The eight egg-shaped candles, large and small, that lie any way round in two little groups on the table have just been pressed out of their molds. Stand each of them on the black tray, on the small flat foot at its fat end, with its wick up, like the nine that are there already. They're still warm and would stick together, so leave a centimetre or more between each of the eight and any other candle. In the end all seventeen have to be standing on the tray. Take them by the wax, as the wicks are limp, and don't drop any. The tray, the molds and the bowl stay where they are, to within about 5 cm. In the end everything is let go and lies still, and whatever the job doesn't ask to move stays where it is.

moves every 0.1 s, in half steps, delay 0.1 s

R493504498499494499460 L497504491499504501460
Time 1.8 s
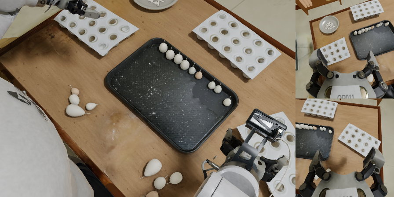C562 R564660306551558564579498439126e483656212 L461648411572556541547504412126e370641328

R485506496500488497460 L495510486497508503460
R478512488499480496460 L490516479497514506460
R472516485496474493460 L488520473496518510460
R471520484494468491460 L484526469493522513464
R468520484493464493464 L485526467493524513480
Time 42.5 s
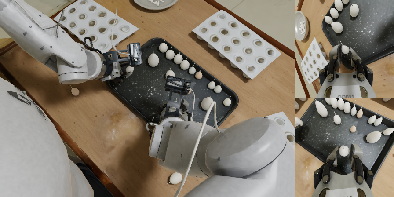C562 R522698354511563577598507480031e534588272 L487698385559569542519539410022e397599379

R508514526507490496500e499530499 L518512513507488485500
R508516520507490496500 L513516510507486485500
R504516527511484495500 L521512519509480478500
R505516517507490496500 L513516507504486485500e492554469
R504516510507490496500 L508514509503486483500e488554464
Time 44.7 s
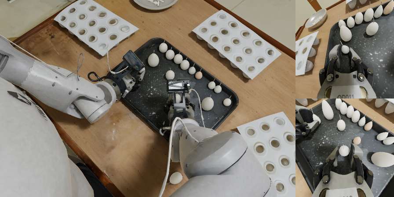C562 R524707364495550586600502505031e529604274 L495708392560533572566530431022e399634353

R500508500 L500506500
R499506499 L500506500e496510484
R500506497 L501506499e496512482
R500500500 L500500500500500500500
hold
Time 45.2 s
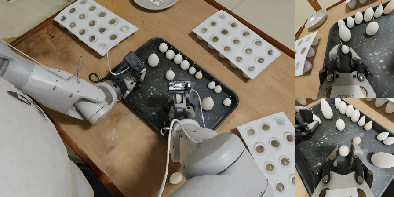C562 R524708365495550587600501505031e529606274 L496709392560533573566530431022e399635351

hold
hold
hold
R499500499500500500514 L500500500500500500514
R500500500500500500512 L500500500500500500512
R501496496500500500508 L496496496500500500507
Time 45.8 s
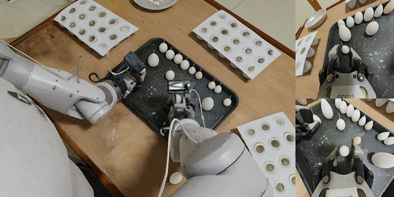C562 R524708364494550586600502505041e529605273 L496709392560533573566530431033e398635351

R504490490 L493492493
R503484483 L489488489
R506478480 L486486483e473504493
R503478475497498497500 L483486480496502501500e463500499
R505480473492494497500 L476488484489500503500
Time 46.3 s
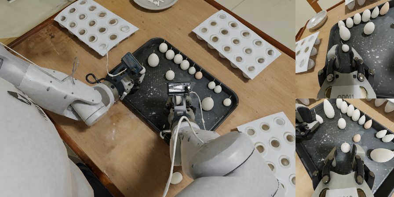C562 R523706360494551586600502506042e531601273 L493707389561534572565530430033e394635352

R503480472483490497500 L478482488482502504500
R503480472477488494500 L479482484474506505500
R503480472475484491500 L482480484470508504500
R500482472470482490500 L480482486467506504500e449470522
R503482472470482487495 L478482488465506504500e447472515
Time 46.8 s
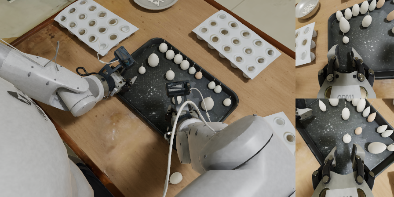C562 R523703351488570570598499518042e533586274 L487704384561554558561515422033e383627359

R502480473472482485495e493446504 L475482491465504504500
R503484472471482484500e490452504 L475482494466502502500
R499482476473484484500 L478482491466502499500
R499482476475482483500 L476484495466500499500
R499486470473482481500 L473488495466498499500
